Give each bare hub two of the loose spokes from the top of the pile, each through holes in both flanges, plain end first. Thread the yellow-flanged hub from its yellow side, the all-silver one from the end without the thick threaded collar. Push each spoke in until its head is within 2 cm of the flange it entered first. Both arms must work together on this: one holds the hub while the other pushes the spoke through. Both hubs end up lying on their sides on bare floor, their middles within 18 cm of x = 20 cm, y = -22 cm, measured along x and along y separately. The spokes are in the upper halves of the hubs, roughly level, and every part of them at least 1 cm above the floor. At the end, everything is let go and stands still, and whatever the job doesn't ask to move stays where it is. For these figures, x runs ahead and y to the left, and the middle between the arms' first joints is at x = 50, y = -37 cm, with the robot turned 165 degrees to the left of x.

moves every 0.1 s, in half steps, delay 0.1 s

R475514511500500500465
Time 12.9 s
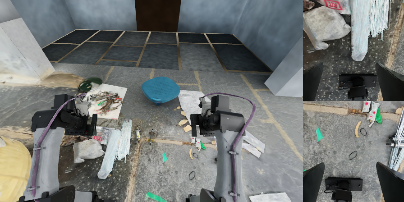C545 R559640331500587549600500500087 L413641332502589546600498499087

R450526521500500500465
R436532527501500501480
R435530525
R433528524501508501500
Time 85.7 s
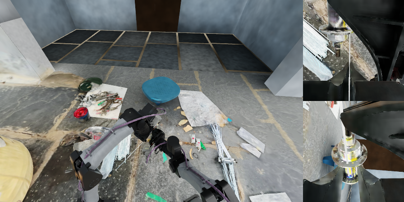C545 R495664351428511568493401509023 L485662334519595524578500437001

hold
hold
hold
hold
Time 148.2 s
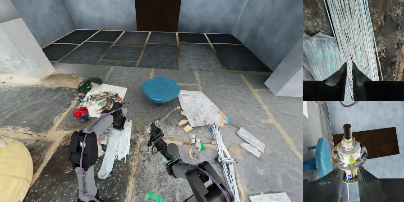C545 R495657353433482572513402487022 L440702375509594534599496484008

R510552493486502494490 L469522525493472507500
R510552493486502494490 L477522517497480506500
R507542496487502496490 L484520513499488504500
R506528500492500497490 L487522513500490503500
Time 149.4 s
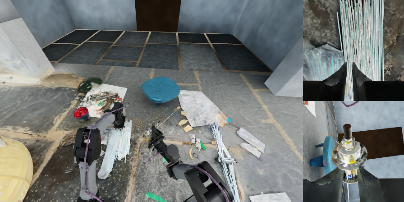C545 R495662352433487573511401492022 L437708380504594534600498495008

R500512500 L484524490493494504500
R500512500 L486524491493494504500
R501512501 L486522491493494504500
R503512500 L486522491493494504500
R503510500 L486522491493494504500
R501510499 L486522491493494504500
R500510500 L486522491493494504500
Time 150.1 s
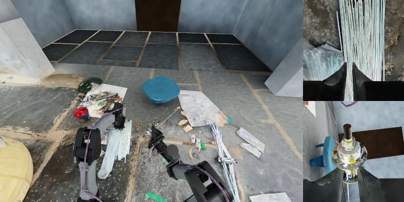C545 R495662352433487573511401492022 L437709379504594534600498495008

R501510499 L487518493494494503500
R503510500 L489512494497496503500
R503510500 L494506497
R501510499 L497504494
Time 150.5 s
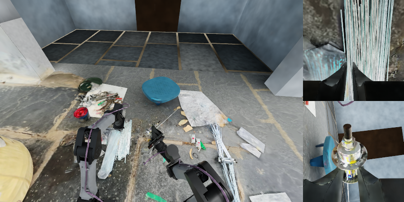C545 R495662352433487573511401492022 L436711379502595532600499497008

R500510500 L499502496
R501510499 L500502497
R503510500
R503510500
R503510500
R501510499
R500510500
R500510500
R501510499
R503510500
R503510500
R503510500
R501510499
R500510500 L500504500
R500510500 L500508500
R503510500 L500512500
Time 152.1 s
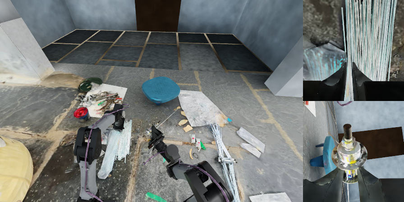C545 R495662352433487573511401492022 L435712378501595531600500498008

R503510500 L501514501
R501510499 L501514501
R500510500 L501516501
R501510499 L500520500
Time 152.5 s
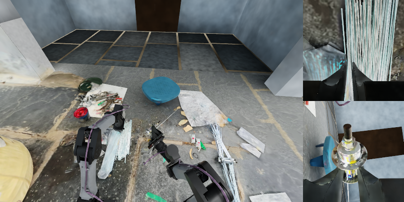C545 R495662352433487573511401492022 L435714378501595532600499498008

R503510500 L501522499
R503510500 L501518499
R503510500 L500516497
R501510499 L500512497
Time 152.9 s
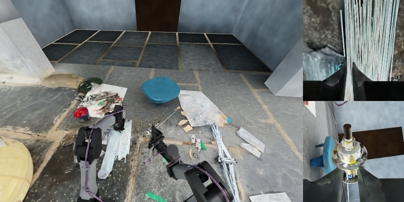C545 R495662352433487573511401492022 L435715379502595533600499498008

R501510499 L500510497
R501510499 L500510497
R503510500 L499510499
R503510500 L500510497
R500508500 L499510499
R500508500 L499508499
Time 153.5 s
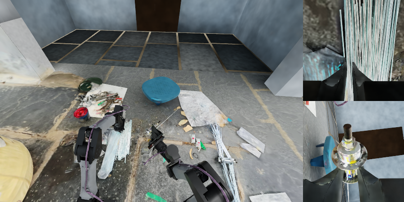C545 R495662352433487573511401492022 L436716378502595532600499498008

R500508500 L499508499
R500508500 L499508499
R500508500 L499508499
R500508500 L499506499
R500508500 L499504499
R500508500
R501506501 L499504499
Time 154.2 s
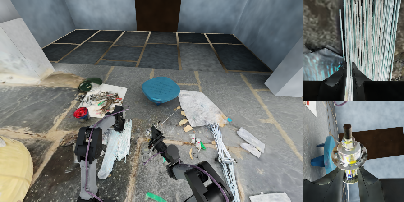C545 R495663352433487573511401493022 L436716378502595532600499498008

R501504501 L499504499
hold
L499504499
hold
L499504499
L499504499
L496502499
L496502499
L499502499
L499502499
L499502499497500500492
L496502499497500500492
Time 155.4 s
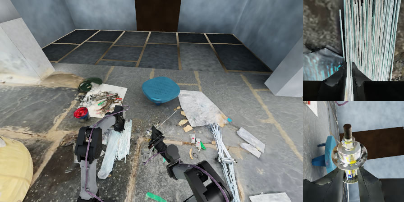C545 R495663352433488573511401493022 L436716378502595532600499498005

L494502500
L494502500
L494502500
L494504500
L494504500
L494504500
L494504500
L494504500
L494504500
L494504500
L494504500
L494504500
L494504500
L494464500
L494424500
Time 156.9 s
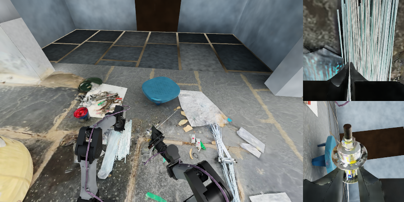C545 R495663352433488573511401493022 L436716378502595531600499498001

L501382493504504499500
L513348501514510494500
L524330482520518492500
L525344503530516490500
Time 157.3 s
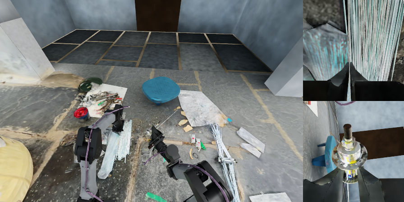C545 R495663352433488573511401493022 L434710370498598518600502495001

L533340487528518489500
L545352455520526489500
L557352432517534489500
L550374459521526487500
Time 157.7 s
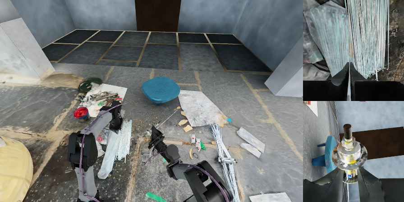C545 R495663352433488573511401493022 L435694363499598521599503487001

L553386442518528487500
L554400421510530487500
L560406407509534489500
L561404417513532484500
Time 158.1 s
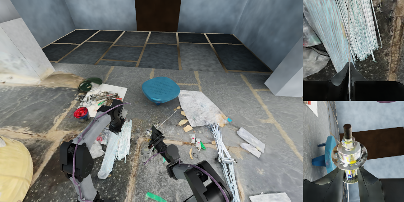C545 R495663352433488573511401493022 L441682354502598522596504473001

L557412421513530484500
L543434444510522484500
L544442442509522486499
L547442431506522486499
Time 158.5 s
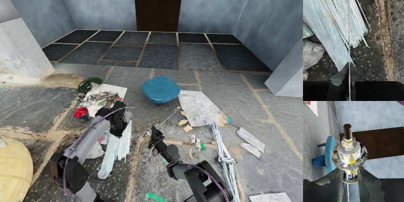C545 R495663352433488573511401493022 L447673344506597523592504461001

L557436415506526486499
L545440438510520484499
L545444438510520484499
L547452428506520486499
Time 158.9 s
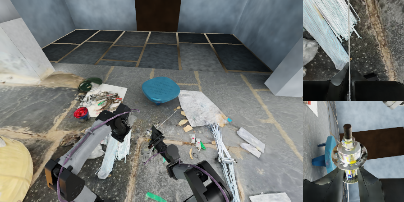C545 R495663352433488573511401493022 L453669335509597522587503451001

L557450413504524487499
L543452435506516486500
L545456441506512486500
L547462442504510484500
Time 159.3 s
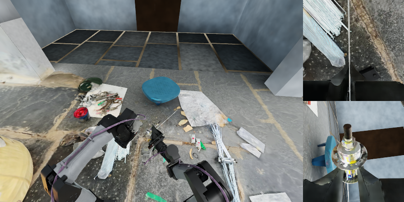C545 R495663352433488573511401493022 L459666326511597520580503440001

L553462437504512484500
L543460444504508484500
L530462453504504487499
L524464476506500486499
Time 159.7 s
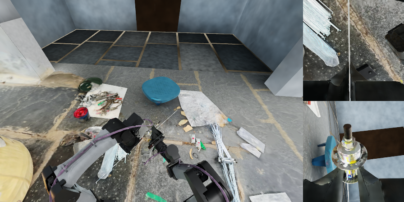C545 R495663352433488573511401494022 L467666319513598517575502434001

L523464492506498486500
L524464501507498484500
L524464501507498484499
L525464503506498486500
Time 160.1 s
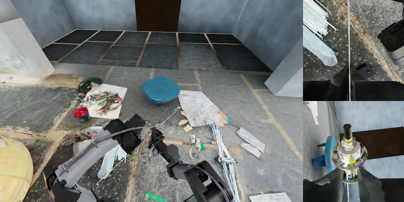C545 R495663352433488573511401494022 L468666318512598517575502434001

L527462507507498484500
L530462507507498484499
L530464507507500484499
L528462506507500484500
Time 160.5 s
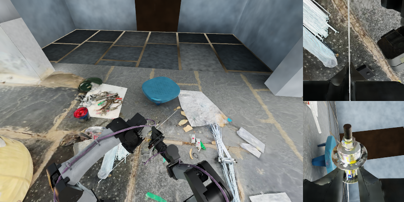C545 R495663352433488573511401494022 L469666320512598517575502434001

L524462501507500484500
L520462497507500484499
L518462496507500484499
L518462496507500484500
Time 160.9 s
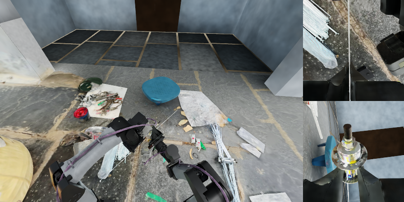C545 R495663352433488573511401494022 L470666321512598517575502434001

L518462496507500484499
L518462496507500484499
L516468493504500487499
L510476493503500489499
L506480492503500492499
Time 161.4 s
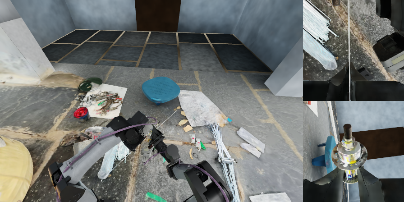C545 R495663352433488573511401494022 L472664322515597520575502434001

L503484492501500493500
L503484492501500493500
L503484492501500493499
L503484492501500493499
L503484492501500493500
L503484492501500493499
L501484493501500493499
L501484493501500493499
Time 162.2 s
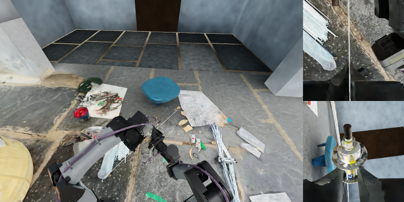C545 R495663352433488573511401494022 L472664322516597520576501435001

L501486493
L501486496
L501486496
L501488496
L500488494
L500488494
L500488494
L500488494
L507488501
L513490510500502497499
L516494513
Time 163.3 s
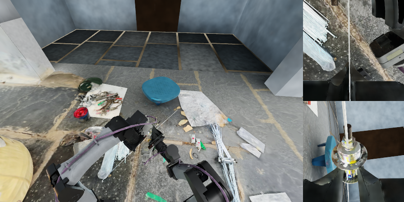C545 R495663352433488573511401494022 L473662322518596521576500435001

L511506511
L511518511494502506499
L513520513494504506500
L516518516494504506499
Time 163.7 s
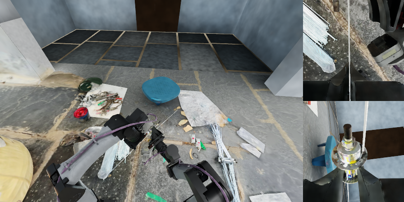C545 R495663352433488573511401494022 L474659323520595522576500434001

L516516516496504504500
L513516513496504504500
L508518509494504506500
L506518506494504506500
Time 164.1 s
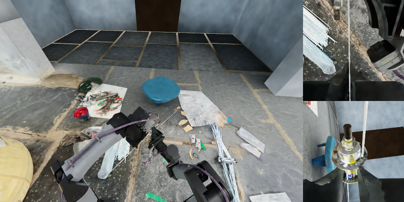C545 R495663352433488573511401494022 L476659325520595522576500434001

L504518504494504506499
L504518504496504504500
L504518504496504504500
L504518504496504504499
L504518504496504504500
L504518504496504504500
L503516503496502504500
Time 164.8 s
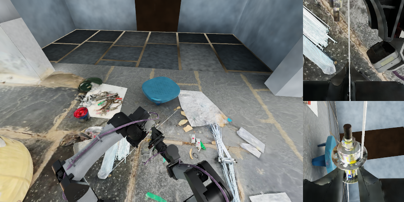C545 R495663352433488573511401494022 L476660325520596521575499434001

L503512503
L501506501
hold
hold
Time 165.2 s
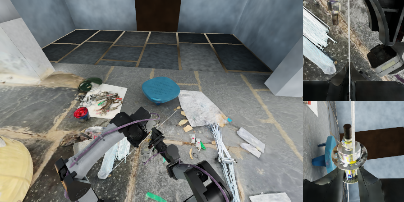C545 R495663352433488573511401494022 L477661325518596520575499434001

L504504504
L508504509
L511504511
L508502509
L504498504
L503496503
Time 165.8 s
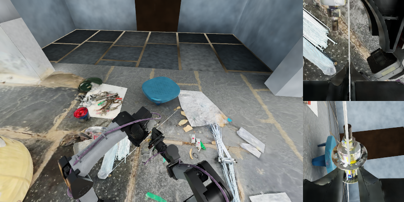C545 R495663352433488573511401494022 L478662327518596519575500434001

L503496503
hold
hold
hold
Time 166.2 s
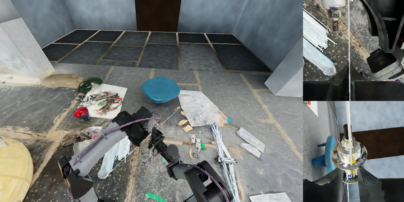C545 R495663352433488573511401494022 L478662327518596520575499434001

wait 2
L501502501
L503502503
L503502503
hold
